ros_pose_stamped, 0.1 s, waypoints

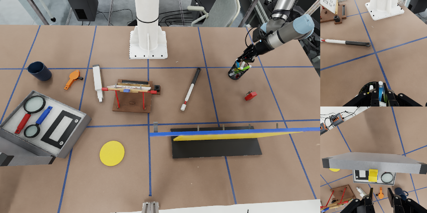R 667 -596 370, -25 13 -96, -39 -92 -2, 40. L 246 551 122, -16 -43 -89, -93 36 -1, 15. Camera 849 3 804, -41 7 -91, 6 100 5
right_pose: {position: {x: 0.6674, y: -0.5964, z: 0.3704}, orientation: {x: -0.971, y: 0.193, z: 0.138, w: 0.038}}
right_gripper: {position: 0.0399}
left_pose: {position: {x: 0.2456, y: 0.5508, z: 0.1219}, orientation: {x: 0.547, y: -0.803, z: 0.139, w: 0.192}}
left_gripper: {position: 0.0146}

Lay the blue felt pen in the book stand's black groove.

right_pose: {position: {x: 0.6062, y: -0.5978, z: 0.3034}, orientation: {x: -0.985, y: 0.162, z: 0.048, w: 0.025}}
right_gripper: {position: 0.0405}
left_pose: {position: {x: 0.2429, y: 0.5445, z: 0.1321}, orientation: {x: 0.547, y: -0.802, z: 0.140, w: 0.192}}
left_gripper: {position: 0.0001}
